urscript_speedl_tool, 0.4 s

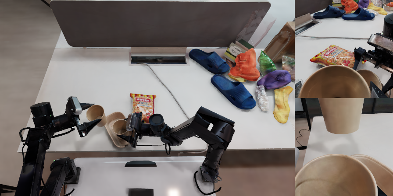R -104 774 312, -96 22 15, 16 2 99, 70. L -203 652 330, 84 26 48, 50 -2 -86, 76. Camera 869, 2 85 53, 100 -2 0

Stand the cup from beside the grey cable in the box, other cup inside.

speedl(in_tool([-0.031, 0.000, 0.007, 0.00, 0.01, 0.00]), a=5) # right
rq_move(59) # right
speedl(in_tool([0.027, 0.108, 0.110, -0.51, 0.11, 0.14]), a=5) # left
rq_move(38) # left
